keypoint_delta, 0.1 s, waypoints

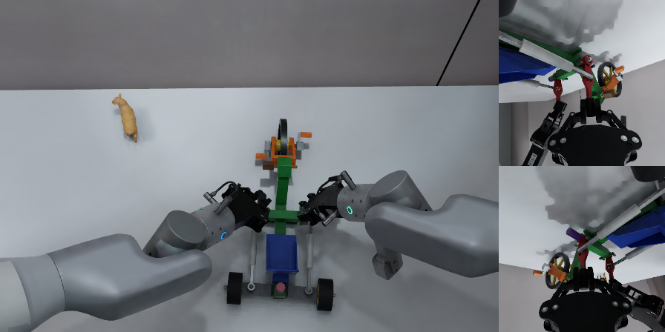R 106 938 389, -38 85 36, -71 -2 -70, 14. L 18 928 389, 47 70 54, -69 -9 72, 13. Camera 1052, 0 90 44, 100 0 0

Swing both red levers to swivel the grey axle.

R500500499497500499503500505 L500500500503501497497500503
